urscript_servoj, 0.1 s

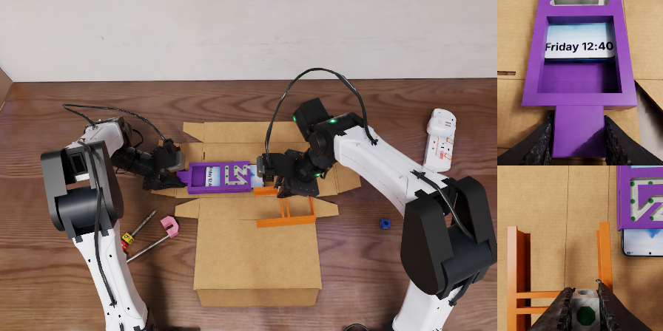R joints 24 110 84 -56 -28 -69, 327 -28 105, -6 46 -88, 100 7 -4, 18. L joints 12 135 94 -63 46 106, 406 225 18, 1 -72 -70, -100 -2 1, 34. Camera -13 41 818, 50 1 -87, 0 -100 -1
servoj([0.4136, 1.9113, 1.4618, -0.9709, -0.4817, -1.1983]) # right
rq_move(205) # right
servoj([0.2108, 2.3484, 1.6474, -1.0986, 0.7956, 1.8573]) # left
rq_move(162) # left

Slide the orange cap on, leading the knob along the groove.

servoj([0.3368, 1.9879, 1.5955, -1.0188, -0.5051, -1.2451]) # right
rq_move(255) # right
servoj([0.2061, 2.3662, 1.6745, -1.1203, 0.7763, 1.8541]) # left
rq_move(255) # left
